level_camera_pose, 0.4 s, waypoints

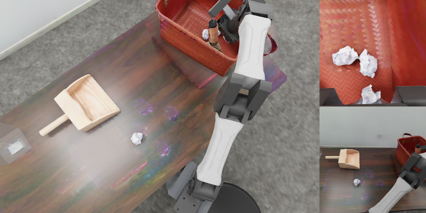R 277 705 457, -12 88 46, 69 -25 67, 26. Camera 757, 0 97 25, 100 0 0
R569676364488588546569475567026

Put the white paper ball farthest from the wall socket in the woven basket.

R569677366491588546568472567020
